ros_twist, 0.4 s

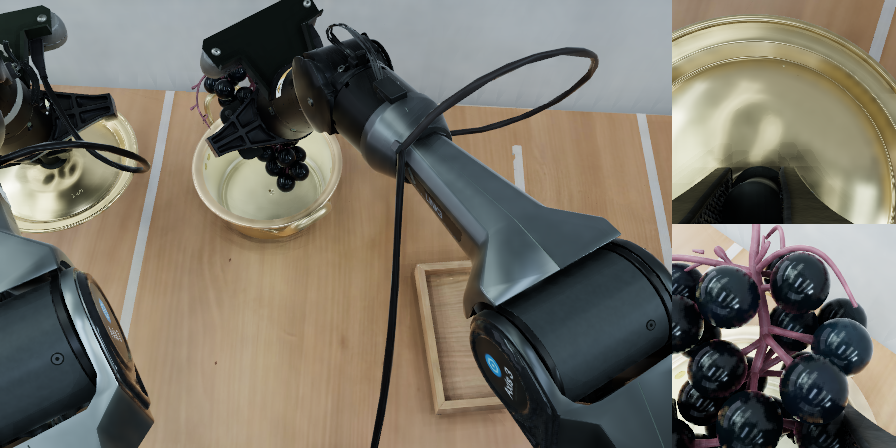R 422 154 129, 44 40 -81, 65 -76 -3, 65. L 351 360 148, 30 11 -95, 36 -93 1, 22. Camera -1 47 707, 46 4 -89, 8 -100 0

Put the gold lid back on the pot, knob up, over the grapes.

right_twist: {linear: {x: -0.005, y: -0.002, z: -0.082}, angular: {x: -0.03, y: 0.03, z: 0.00}}
right_gripper: {position: 0.055}
left_twist: {linear: {x: 0.000, y: 0.000, z: 0.000}, angular: {x: 0.00, y: 0.00, z: 0.00}}
left_gripper: {position: 0.011}
